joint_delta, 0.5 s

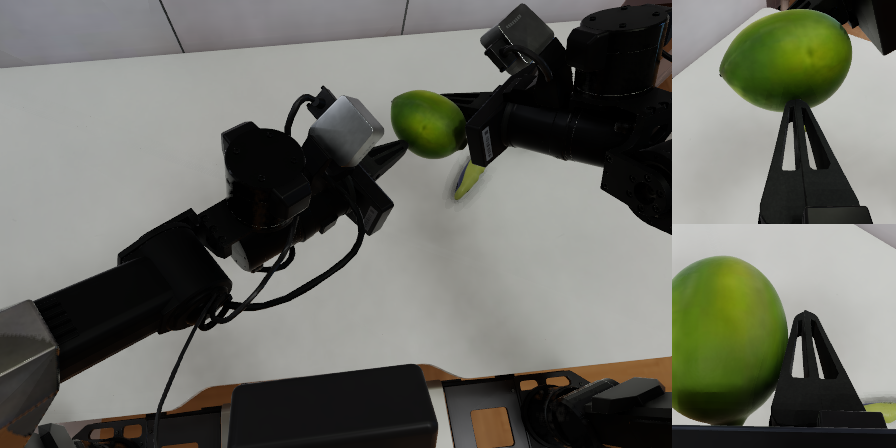R joints 16 88 -74 19 25 -12, 349 -158 243, 61 61 -51, 67 -74 -7, 0. L joints -55 105 -77 -15 -2 2, 291 -96 253, 50 -83 -25, -85 -52 1, 0. Camera 66 -7 673, 34 -4 -94, -11 -99 0

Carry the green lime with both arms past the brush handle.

R498497491511508499500 L500514479506492501500
